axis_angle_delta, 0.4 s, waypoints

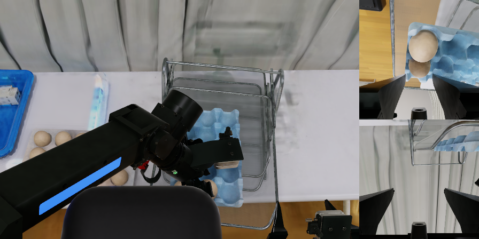R 250 -247 243, 99 2 -12, -2 100 1, 86. L 318 -84 207, 4 -53 -85, 100 9 -1, 47. Camera -7 -5 856, 59 -4 -80, -3 -100 3

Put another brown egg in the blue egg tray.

right position: 0.0 0.0 0.0
left position: 2.8 8.2 1.5; rotation: -0.33 -0.08 0.94 5.4; gripper: 4.6
